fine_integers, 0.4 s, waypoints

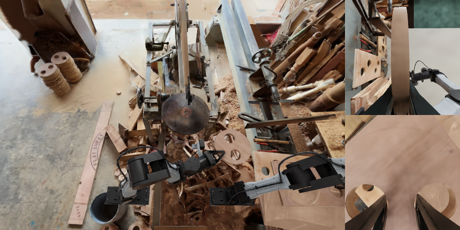R 44 -682 106, -26 -21 -94, -76 64 6, 40. L 172 -193 95, 45 -89 -2, 1 -2 100, 15. Camera -89 41 923, 49 0 -87, 1 -100 1
4407,-68225,10627,11989,-25394,1195,4021,17191,-19288,9539,15596,3739,3572,1477

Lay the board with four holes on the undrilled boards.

-2419,-67935,11586,12426,-25341,2034,0,17185,-19291,9535,15593,3737,3571,0
